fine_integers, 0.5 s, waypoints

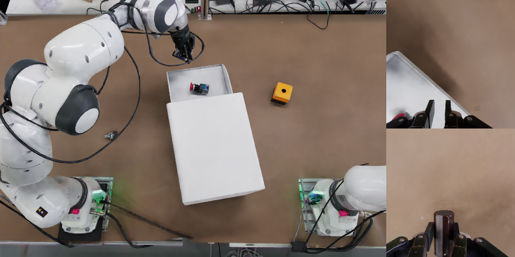R 122 -862 57, -6 0 -100, -50 -87 3, 30. L 553 73 216, -17 -20 -96, 85 -52 -5, 16. Camera -43 38 1056, 32 2 -95, 0 -100 -2
12183,-86180,5746,30178,-8027,-925,2993,55329,7284,21590,26408,14849,-3835,1550

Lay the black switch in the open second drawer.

18930,-77847,10523,31106,-4640,57,4,55908,17214,22516,26357,16328,-2832,5492
